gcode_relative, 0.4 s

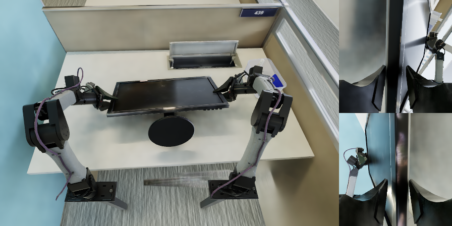R 450 -283 110, 36 76 -54, -34 -43 -84, 38. L 405 246 106, 43 -73 -53, 44 -35 83, 36. Camera -134 -8 870, 52 -3 -85, -2 -100 2

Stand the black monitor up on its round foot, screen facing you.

T1 G91 G1 X-0.3 Y0.0 Z-0.8 A-0.2 B0.4 C-0.3 S0.0
T2 G91 G1 X0.3 Y0.0 Z-0.7 A0.2 B0.2 C-0.1 S0.0
